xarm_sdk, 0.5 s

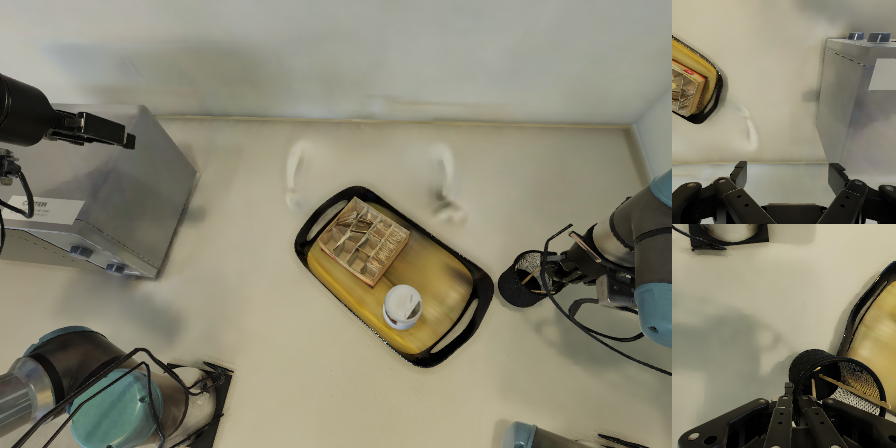R 333 -321 148, 0 0 -100, 11 99 0, 4. L 373 450 418, 45 -1 -89, 1 100 -1, 87. Camera 87 1 781, 44 16 -88, 16 -98 -10
right.set_servo_cartesian([333.1, -321.3, 148.2, 179.9, 0.0, 173.9])
right.set_gripper_position(41)
left.set_servo_cartesian([373.0, 449.9, 417.7, -179.4, 27.0, 179.7])
left.set_gripper_position(844)

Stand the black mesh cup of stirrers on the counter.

right.set_servo_cartesian([325.2, -370.1, 88.6, 180.0, -0.1, 173.9])
right.set_gripper_position(1)
left.set_gripper_position(850)
